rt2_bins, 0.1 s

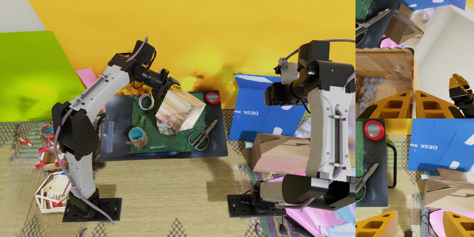R 268 -351 492, 47 -2 -88, 0 -100 2, 43. L 359 -29 439, -6 -85 -52, 47 -49 74, 2. Camera -153 -20 1021, 56 0 -83, -2 -100 -1

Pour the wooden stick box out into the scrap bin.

0 128 128 128 128 128 128 138 131 130 126 123 136 128 255
